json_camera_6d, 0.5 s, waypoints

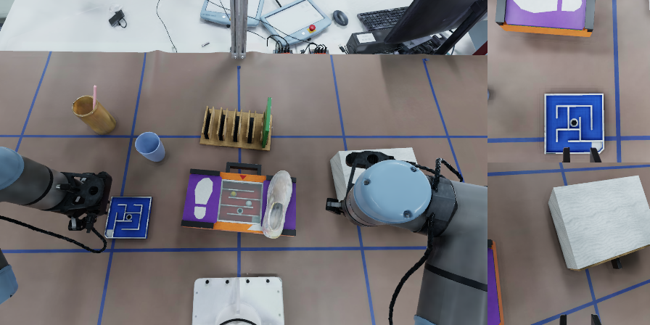R 264 121 582, 27 29 92, 94 13 -31, 29. L -366 115 629, 3 35 93, -1 94 -35, 25. Camera 820, 2 -35 -94
{"right": {"position": [0.264, 0.121, 0.582], "rotation": [0.207, -0.949, 0.237, 0.942, 0.127, -0.312], "gripper": 0.029}, "left": {"position": [-0.366, 0.115, 0.629], "rotation": [0.999, -0.004, -0.032, -0.007, 0.935, -0.354], "gripper": 0.025}}

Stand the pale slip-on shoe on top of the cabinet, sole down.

{"right": {"position": [0.090, 0.115, 0.580], "rotation": [0.294, -0.894, 0.338, 0.955, 0.283, -0.084], "gripper": 0.029}, "left": {"position": [-0.365, 0.115, 0.629], "rotation": [0.999, -0.004, -0.032, -0.007, 0.935, -0.354], "gripper": 0.024}}
